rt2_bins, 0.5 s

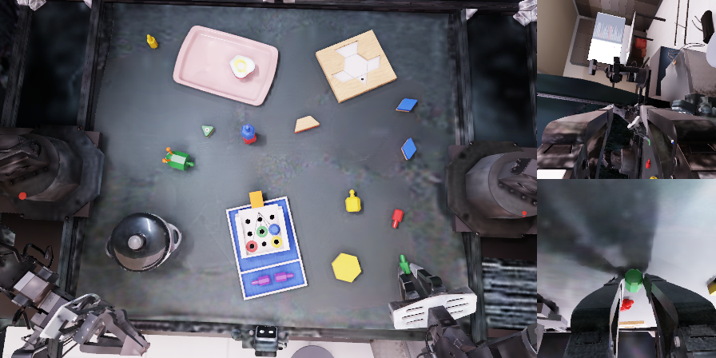R -177 -285 15, 49 12 -86, -24 97 -1, 17. L -282 188 202, -49 -87 -5, -14 13 -98, 29. Camera -104 4 708, 15 1 -99, 4 -100 0

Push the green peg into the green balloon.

0 127 129 131 128 129 128 229 128 128 128 128 128 128 146
